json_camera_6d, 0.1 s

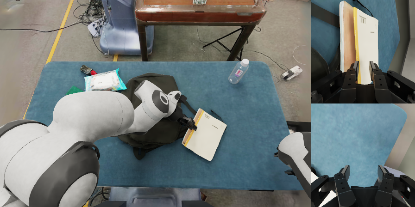R 487 227 631, 2 41 91, 36 85 -38, 55. L 175 112 803, 73 55 40, 47 2 -88, 22. Camera 855, -2 -40 -91
{"right": {"position": [0.487, 0.227, 0.631], "rotation": [0.931, -0.342, 0.129, 0.365, 0.848, -0.385], "gripper": 0.055}, "left": {"position": [0.175, 0.112, 0.803], "rotation": [0.495, -0.832, 0.250, 0.473, 0.016, -0.881], "gripper": 0.022}}

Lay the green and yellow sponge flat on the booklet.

{"right": {"position": [0.486, 0.227, 0.631], "rotation": [0.931, -0.342, 0.129, 0.365, 0.848, -0.384], "gripper": 0.055}, "left": {"position": [0.133, 0.089, 0.767], "rotation": [0.494, -0.826, 0.271, 0.538, 0.046, -0.841], "gripper": 0.022}}
